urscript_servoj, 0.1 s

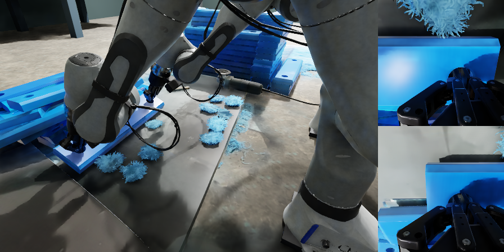R joints 37 46 -14 -91 0 158 25, 730 55 64, 43 4 -90, -10 99 0, 8. L joints 23 32 -8 -114 -4 170 15, 688 448 63, 42 4 -91, -10 99 0, 8. Camera 94 724 501, 45 -72 -54, -85 -53 0
servoj([0.6511, 0.7944, -0.2470, -1.5837, 0.0008, 2.7635, 0.4294]) # right
rq_move(232) # right
servoj([0.3964, 0.5616, -0.1403, -1.9964, -0.0626, 2.9732, 0.2675]) # left
rq_move(232) # left

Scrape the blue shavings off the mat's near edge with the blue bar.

servoj([0.6416, 0.7725, -0.2254, -1.6172, 0.0102, 2.7356, 0.4151]) # right
rq_move(191) # right
servoj([0.3879, 0.5415, -0.1264, -2.0327, -0.0590, 2.9558, 0.2630]) # left
rq_move(191) # left
